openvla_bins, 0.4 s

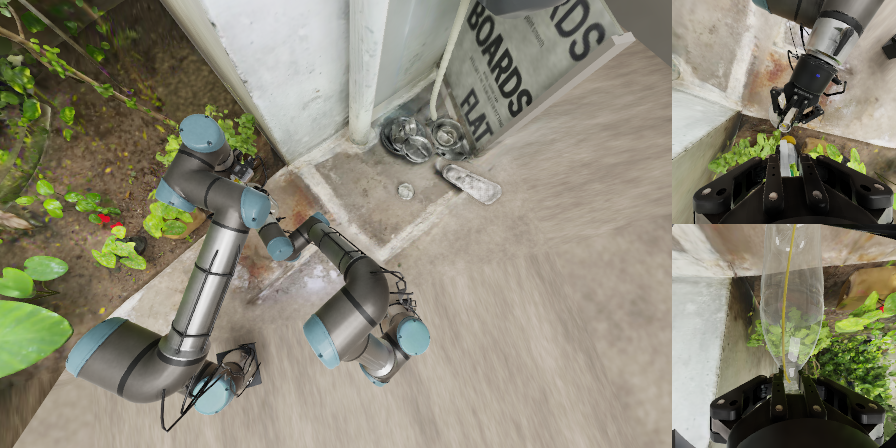R -345 -135 889, -56 -72 41, -81 57 -11, 24. L -341 -158 775, -24 8 97, -51 83 -20, 24. Camera 1196, 0 -19 -98

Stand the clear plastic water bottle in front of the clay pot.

128 129 134 128 128 129 145 129 129 128 128 128 128 0
